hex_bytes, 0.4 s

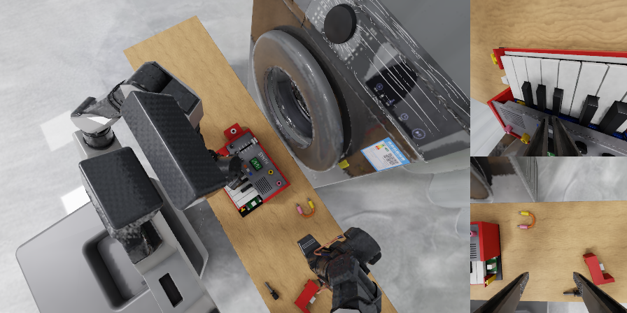R 199 676 -117, -1 100 1, 52 1 -86, 55. L 21 762 124, 58 82 3, -53 34 78, 0. Camera 1167, 0 97 23, 100 0 0

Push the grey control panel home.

80080080080080080061384B7C47377FA7FB7FDFFF
